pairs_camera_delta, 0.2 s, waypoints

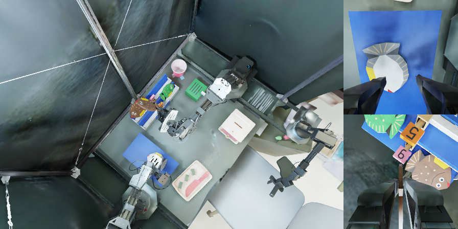R -70 -28 1335, -47 -62 63, -46 78 43, 7. L -111 291 1349, 6 15 99, -61 79 -9, 51. Camera 1511, -1 -22 -97

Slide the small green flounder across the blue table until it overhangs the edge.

R: position x=-3 y=-11 z=-15 rotation rx=-1.1 ry=-2.2 rz=+2.2 grip=-7 | L: position x=+0 y=+0 z=+0 grip=-1
